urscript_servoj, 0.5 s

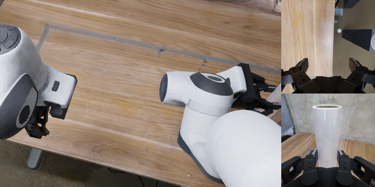R joints 28 10 -9 -131 -75 106 94, 542 -290 238, 30 -89 -34, -95 -31 -1, 38. L joints 0 -40 0 -153 0 113 45, 333 255 294, -1 0 -100, -100 -2 1, 85. Camera 115 -26 1042, 40 10 -91, 24 -97 0
servoj([0.4921, 0.1735, -0.1657, -2.2807, -1.3123, 1.8558, 1.6340]) # right
rq_move(142) # right
servoj([0.0027, -0.6900, 0.0065, -2.6773, -0.0005, 1.9778, 0.7801]) # left
rq_move(0) # left

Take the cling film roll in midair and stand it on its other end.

servoj([0.4891, 0.1921, -0.1632, -2.2795, -1.3192, 1.8624, 1.6558]) # right
rq_move(255) # right
servoj([0.0014, -0.6811, 0.0062, -2.6712, -0.0024, 1.9805, 0.7797]) # left
